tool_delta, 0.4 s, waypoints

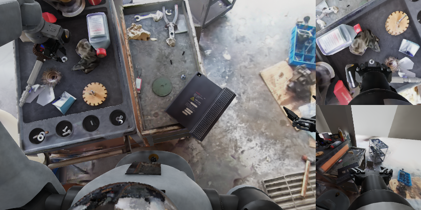R 447 688 191, -27 57 77, 94 -2 35, 102. L -398 862 429, 1 100 0, -28 0 -96, 34. Camera 868, 0 97 25, 100 0 0

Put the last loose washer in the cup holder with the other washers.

L499500506499499501494
